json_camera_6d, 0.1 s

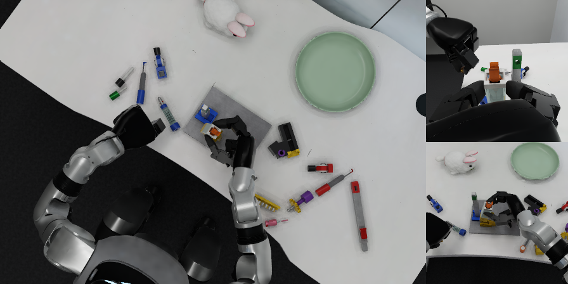R 0 -26 1282, -82 -52 24, 55 -83 10, 23, tips -10 58 134, -10 90 131, -47 33 64. L -168 -28 1325, -6 -9 99, 94 -34 2, 14, tips 4 70 123, 6 92 129, 44 39 55. Camera 1392, 0 -7 -100
{"right": {"position": [0.000, -0.026, 1.282], "rotation": [-0.142, -0.215, -0.966, 0.552, -0.828, 0.104], "gripper": 0.023, "thumb": [-0.010, 0.058, 0.134], "index": [-0.010, 0.090, 0.131], "middle": [-0.047, 0.033, 0.064]}, "left": {"position": [-0.168, -0.028, 1.325], "rotation": [-0.340, -0.935, -0.101, 0.939, -0.344, 0.024], "gripper": 0.014, "thumb": [0.004, 0.070, 0.123], "index": [0.006, 0.092, 0.129], "middle": [0.044, 0.039, 0.055]}}

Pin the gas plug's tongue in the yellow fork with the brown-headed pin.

{"right": {"position": [0.000, -0.026, 1.283], "rotation": [-0.140, -0.213, -0.967, 0.555, -0.825, 0.101], "gripper": 0.000, "thumb": [-0.010, 0.058, 0.134], "index": [-0.011, 0.091, 0.131], "middle": [-0.047, 0.033, 0.064]}, "left": {"position": [-0.168, -0.028, 1.325], "rotation": [-0.340, -0.935, -0.100, 0.939, -0.344, 0.024], "gripper": 0.000, "thumb": [0.004, 0.070, 0.123], "index": [0.006, 0.092, 0.129], "middle": [0.044, 0.039, 0.055]}}
